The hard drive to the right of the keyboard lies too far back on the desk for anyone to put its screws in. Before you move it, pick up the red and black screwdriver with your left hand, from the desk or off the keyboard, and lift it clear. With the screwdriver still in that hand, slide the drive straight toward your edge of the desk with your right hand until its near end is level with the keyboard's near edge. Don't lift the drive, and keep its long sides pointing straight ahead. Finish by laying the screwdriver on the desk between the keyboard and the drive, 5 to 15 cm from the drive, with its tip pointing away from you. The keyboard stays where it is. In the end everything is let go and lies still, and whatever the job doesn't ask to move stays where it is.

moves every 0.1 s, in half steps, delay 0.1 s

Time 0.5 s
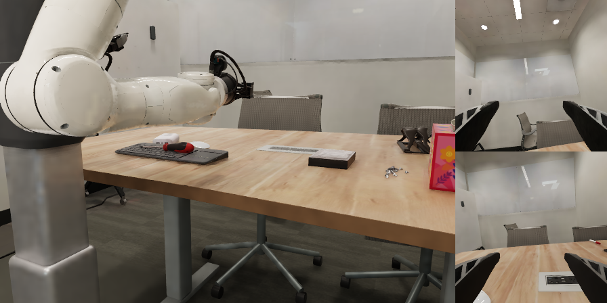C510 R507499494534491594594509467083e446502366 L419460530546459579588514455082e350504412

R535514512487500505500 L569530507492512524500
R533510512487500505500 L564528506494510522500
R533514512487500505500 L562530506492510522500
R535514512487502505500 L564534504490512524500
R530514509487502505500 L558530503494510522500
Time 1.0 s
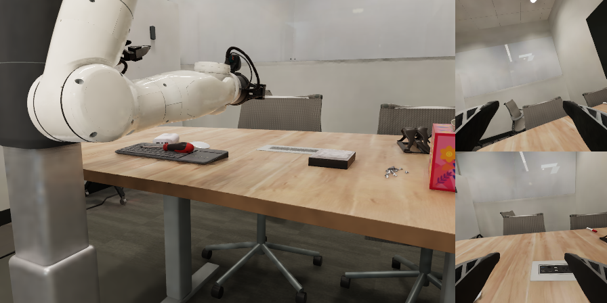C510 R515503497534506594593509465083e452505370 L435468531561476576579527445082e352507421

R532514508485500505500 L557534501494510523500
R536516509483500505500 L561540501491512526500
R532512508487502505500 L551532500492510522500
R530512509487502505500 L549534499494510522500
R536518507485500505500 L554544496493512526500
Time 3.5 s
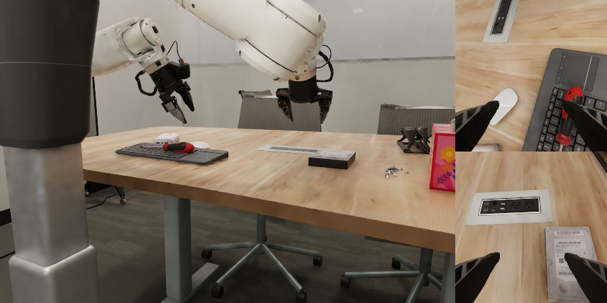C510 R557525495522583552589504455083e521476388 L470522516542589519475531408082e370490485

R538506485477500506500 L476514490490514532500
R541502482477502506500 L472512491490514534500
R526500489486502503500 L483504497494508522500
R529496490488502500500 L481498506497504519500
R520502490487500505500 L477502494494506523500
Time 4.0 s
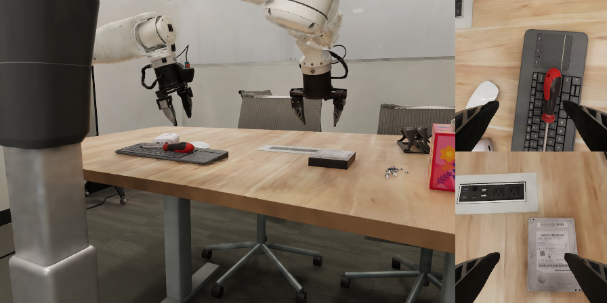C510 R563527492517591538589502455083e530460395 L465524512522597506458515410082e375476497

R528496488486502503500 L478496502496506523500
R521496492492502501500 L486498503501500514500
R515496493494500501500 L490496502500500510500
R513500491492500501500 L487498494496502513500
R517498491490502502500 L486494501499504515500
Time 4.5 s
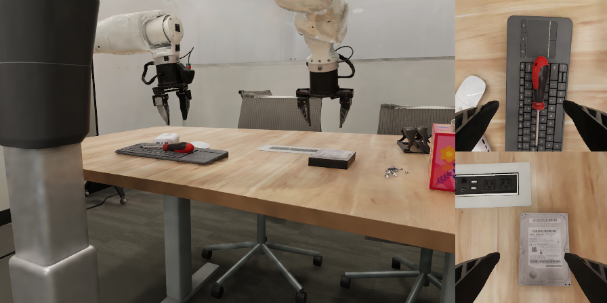C510 R568526490515594530589501454083e532451400 L461524512509600502452506412082e377464502

R515496493491500504500 L486494501499504515500
R517496495490500502500 L486494501496504513500
R513496495 L492496501500504508500
R504496499
Le500488502
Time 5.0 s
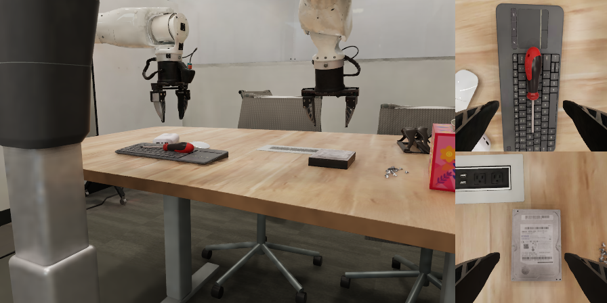C510 R570526489513596524589500454083e532445405 L458523512500600500449500414082e380456504

Le500490502
hold
hold
hold
hold
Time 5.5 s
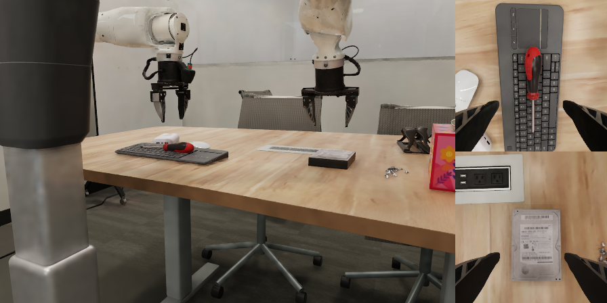C510 R570526489513596524589499454083e532445405 L458523512500600500449500414082e381455505

hold
hold
L509512494500500500495
L520524486500500500495
L528542476498500500490
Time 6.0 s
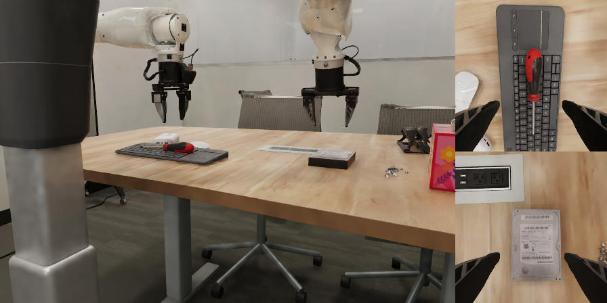C510 R570526489513596524589499454083e532445405 L460524511500600501449501414079e382456504

L532552478498500500493e534528485
L525556481500500500489e528526487
L514550489500500500492
L509542492498498500495
L507524493
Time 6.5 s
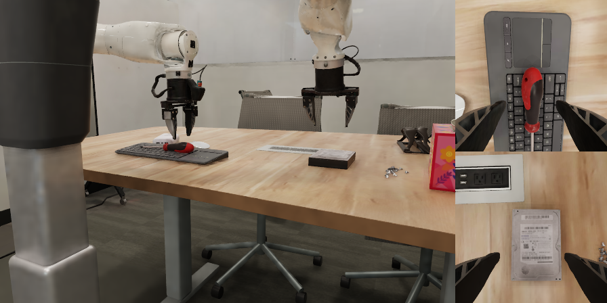C510 R570526489513596524589499454083e532445405 L466537507500600500450500414064e388462501

L503520495500500500492e508494500
L502520500500500500492e506492501
L498520502502502502495
L502518500
L501518496
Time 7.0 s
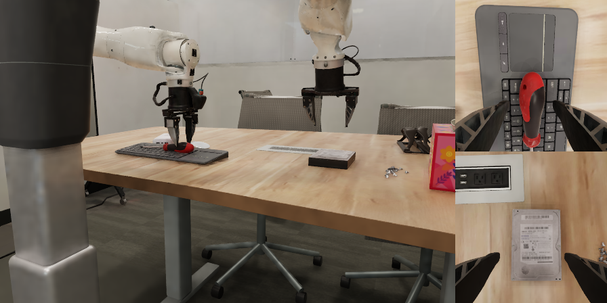C510 R570526489513596524589499454083e532445405 L466542506500600500449500414056e389463500

L500516498
L502516500
L502516498
L500510498500500500460e502494502
L500504498498500500460e503492504
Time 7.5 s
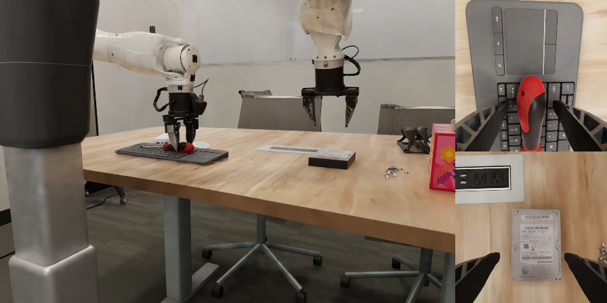C510 R570526489513596524589499454083e532445405 L466545506500600500450500414042e390465499

L501498504500500500460
L502498500500500500467
L502498500500500500467
L502498500500500500467
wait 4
R505504505502500500479 L505472495497500493490
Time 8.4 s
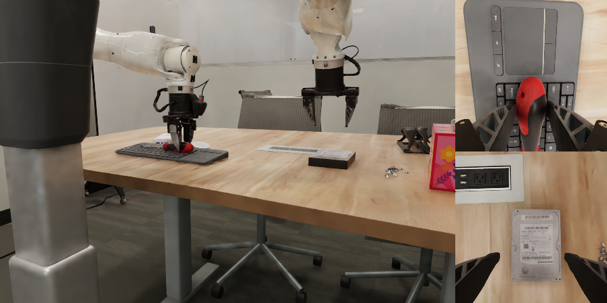C510 R570526489513596524589499454083e532445405 L466545506500600500450500414033e389463500

R509508513506500499479 L510446490493500487490
R514512520507500497487 L515440485493514483490
R516516521507500497500 L516448479495528483490
R517518523507500497500e496494523 L518460476497534484490
R520518521507502497500e496492523 L520466476497536486490
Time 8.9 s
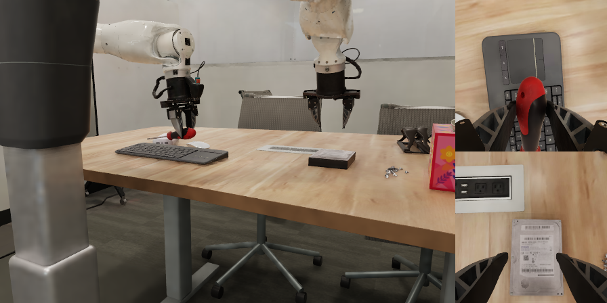C510 R573529494515594530589501454062e532446408 L470532502513599494437503423033e385460502

R522512520507502495500 L521472472499536486490
R521512525507500495500 L521474474501536485490e495478507
R519516523507500495500 L525480469502538487490e501480506
R518518521507500497500 L523484471504536487490
R518518521507500497500 L526490467504536487490
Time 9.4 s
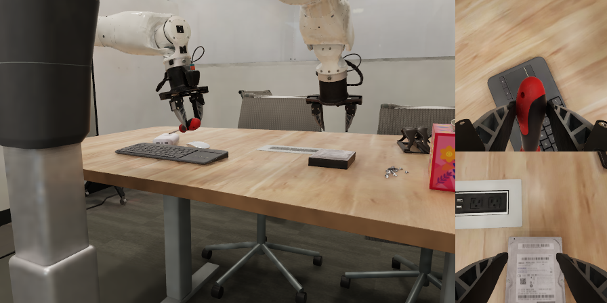C510 R578532500519591537589500454062e530446413 L477526495522597489416513448033e384457504

R519518523507500495500 L528492466504538487490
R518520521507500495500 L528494464506538489490
R518520521507502497500 L528496464508536488490
R518522519507502497500 L529498462508536488490
R516522519507500497500 L528498464506538489490
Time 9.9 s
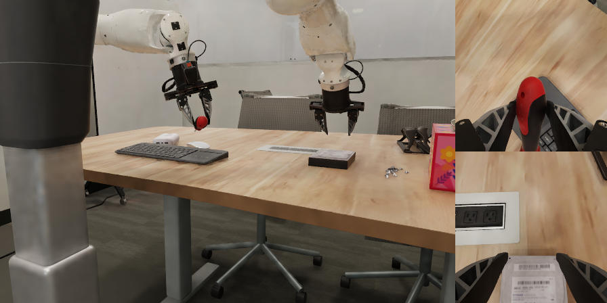C510 R582535507523587544589500454062e528450418 L484525487528595486405525479033e387456503

R515526515507500495500 L530498464508538488490
R515528513507500495500 L530500466510536490490
R512532510 L530500464510536490490
R512532510 L530500466510536490490
R509532506 L527500468509532492490
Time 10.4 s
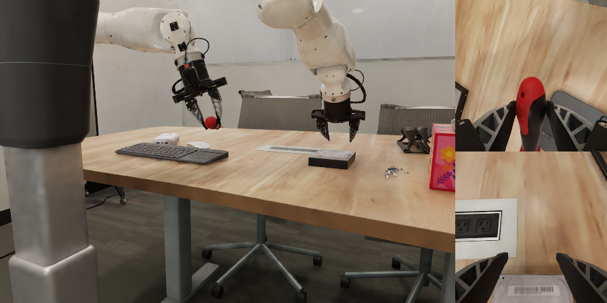C510 R585542511524584548589501454062e525455424 L492524477532593484407535514033e393455501

R509528502 L523500471507528495490
R508524499 L518500478507522495490
R506514499 L510500488504510497490
R504512497 L508500490504510499490
R502512500e495510505 L510502490504512499490
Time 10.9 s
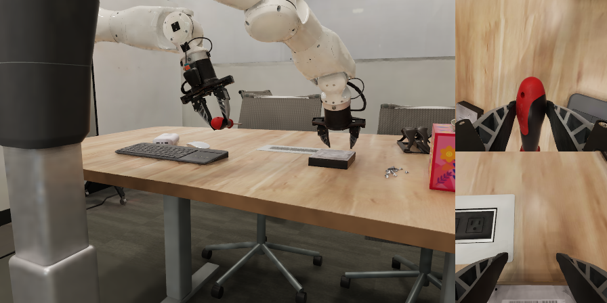C510 R586546512525584548589500454062e520460431 L497523472533593483413537532033e397454500

R500514500 L510502488504512497490
R500512500e491510506 L508502490504510497490
R504512497e491510508 L508500488504510497490
R502512500 L508500488504510497490
R502510498e493508505 L506502491504508499490
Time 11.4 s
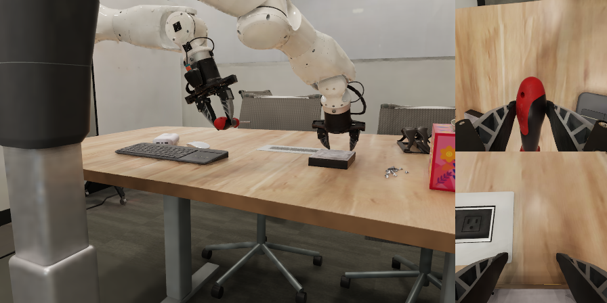C510 R586549513525584548589501454062e516463434 L499523469533593483417538541033e400454499

R503506495e503502495 L503502495
R503504495e508496490
Re510496490
Re512494488
Re514494487
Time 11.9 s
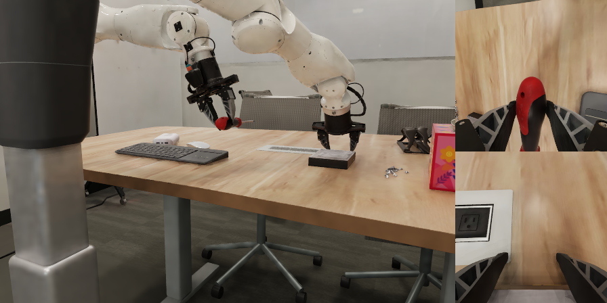C510 R586549512525584548589500454062e515464435 L500523469533593483418537543033e401453498

Re514492487
Re514492487
Re514492487
R497500493496500503500
R491500483493500503500
R487496474487500507500e541468460
R482492469483500509500
R476494458478500512500
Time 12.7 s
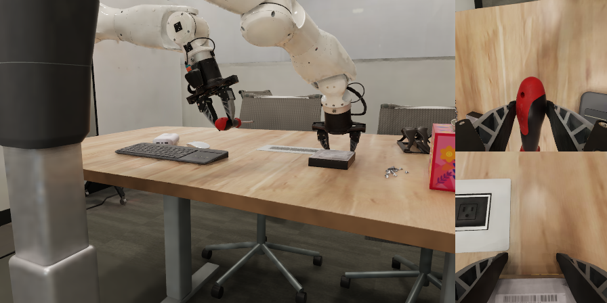C510 R584549508522588542588500453062e519461431 L499523469533593483418537543033e401453498

R471494444474500515500
R470496437472498513500
R470496437472498513500
R470496437474500513500
R470496437474500511500
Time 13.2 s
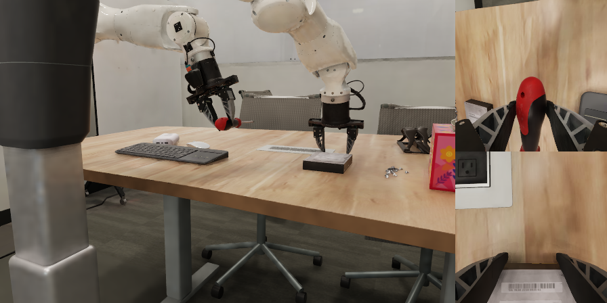C510 R576548493509598519589501453062e524454426 L499523469533593483418537543033e401453498

R473496442478500510500
R477496454483498507500
R482498459487500507500
R492498471490500502500
R497498474492500501500
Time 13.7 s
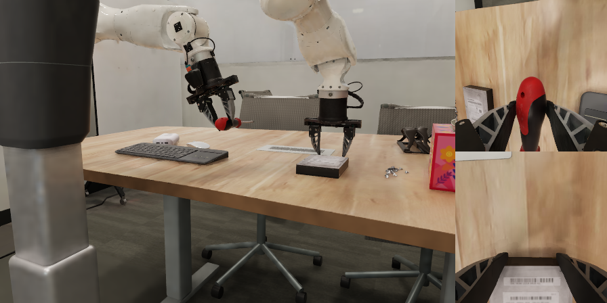C510 R570547483503600506588501453062e526449424 L499523469533593483418537543033e401453498

R493500475492500501500
R493500473492500501500
R494500477
R494500479494500501500
R494500479
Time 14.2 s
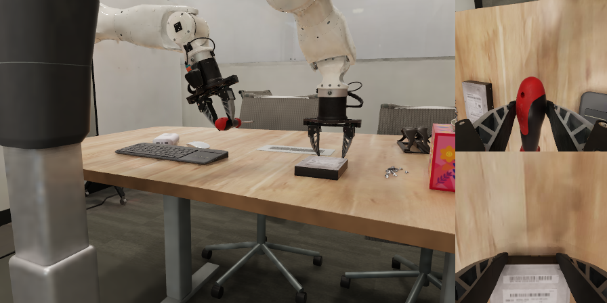C510 R569547479501600503588500453062e527446422 L499523469533593483418537543033e401453498

R494502479494498503500
R492502481
R497502484
R498502490e499490504
R500502492e497490507
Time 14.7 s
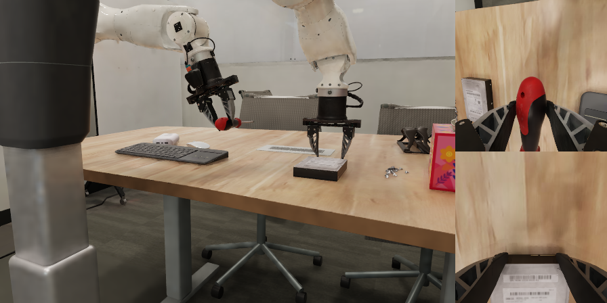C510 R567547477500600502589501454062e528445422 L499523469533593483418537543033e401453498

R500502490
R500502492
R500502492
R501502494
R501502494
R507496505505500495500 L520510490
R511490516513500491500 L541520480
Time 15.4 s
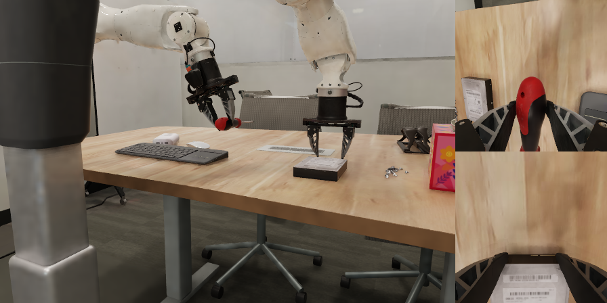C510 R568547477501600501589500454062e528443422 L500524469533593483418537543033e402454498

R510468519515500493500 L554528471
R505448517515500495500 L556532475
R505444515515500495500 L553530478498500500490
R501440504515500495512e511452453 L545542481
R501436494513500495512e510450443 L540552486
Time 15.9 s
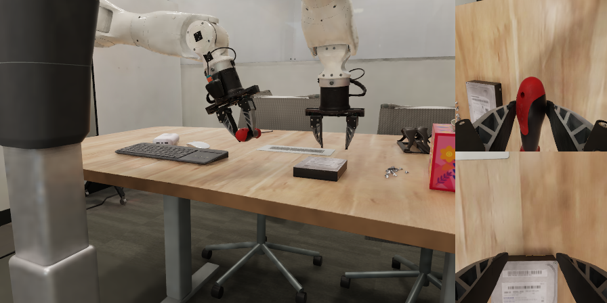C510 R570537479507599513589500454066e531437411 L514532462533593482418538543033e415457488

R505438485511500494508 L532550484
R501462494507500497500 L519528492
R497474494506500499509 L508528499
R500478490506500497509 L506532499e506526480
R504480487506500497505 L503532493e506528480
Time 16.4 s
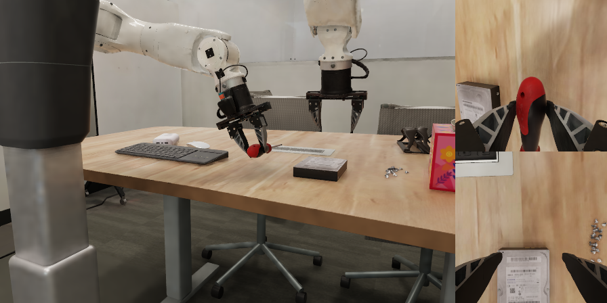C510 R571527475511598519588499453081e532431401 L519541461533593483418537544033e420462481

R499484492e499480484 L503524493
R499486494504500499500e498476490 L505518495
R499486496 L503516495
R500486498504500499500 L501514496
R501488496 L502516498
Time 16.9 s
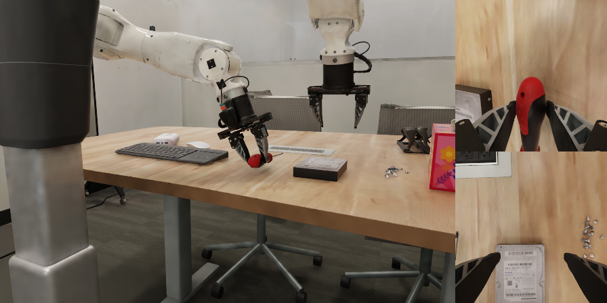C510 R571525473511597521589500454082e532428397 L520546460533593482418538543033e421465478

R501490496504500499500 L501516496
R500492498 L501512496
R500494500e498484500 L501506496
R500496502e497482507 L501502496
R500496502 L501500496
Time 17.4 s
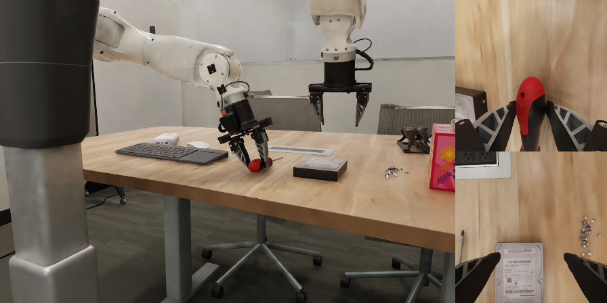C510 R571523471512597522589500454082e532428394 L520548460533593482418537543033e422466477

R499496504 L501500496
R499496506 L501500496
hold
hold
hold
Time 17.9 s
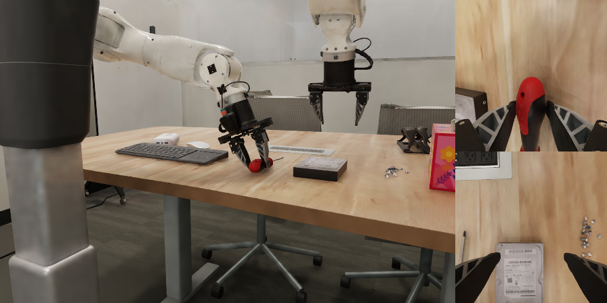C510 R571523472512597523589500454082e532427395 L520548460533593482418538543033e422466477

hold
L500500500500500500514
L500500500500500500513
L500500500500500500511
hold
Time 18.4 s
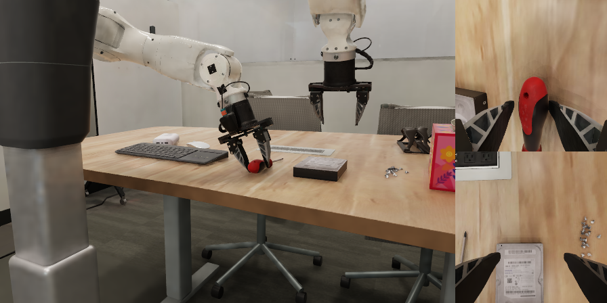C510 R571523472512597523589500454082e532427395 L520548460533593482418538543044e422466477

hold
hold
L493480503500500500509
L485460507500500500509
L478430514500500500525
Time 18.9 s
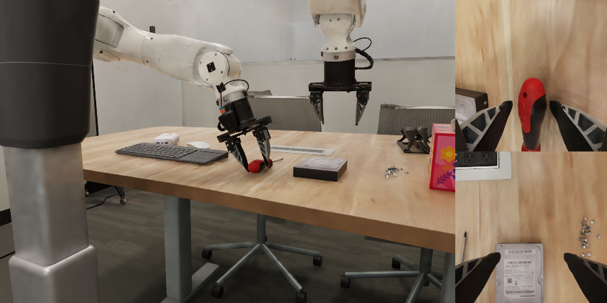C510 R571523472512597523589500454082e532426395 L519546460533593482418537543050e420465479

L472412513500500500521
L470402516500500498520
L470402514500502498510
L483440507500502498505
L496480501e493504505
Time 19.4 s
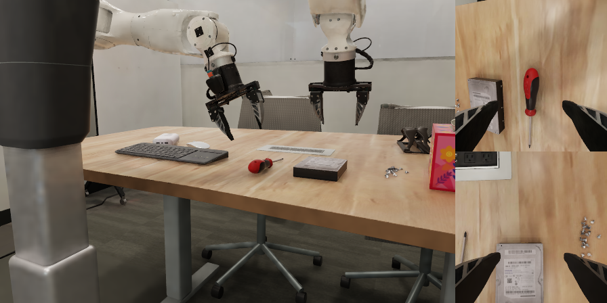C510 R571523472512597523589500454082e532426395 L512524464533593482418538543081e412458490

Le498512498
hold
hold
hold
hold
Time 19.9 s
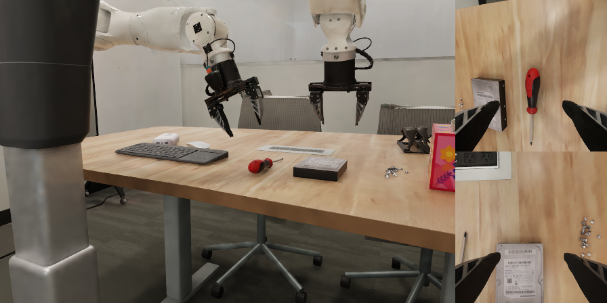C510 R571523472512597523589500454082e532426395 L511525464533593482418538543081e412458490

hold
hold
hold
hold
hold
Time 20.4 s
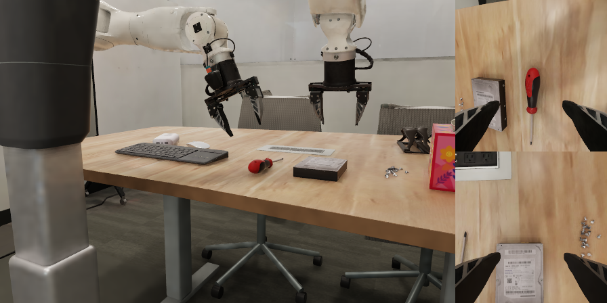C510 R571523472512597523589500454082e532426395 L511524464533593482418538543081e412458491

hold
hold
hold
hold
hold
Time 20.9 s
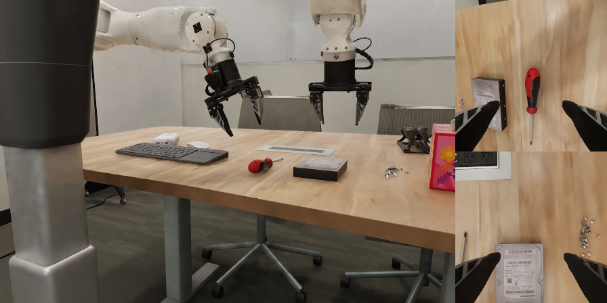C510 R571523472512597523589500454082e532426395 L511524464533593482418538543081e412458491

done
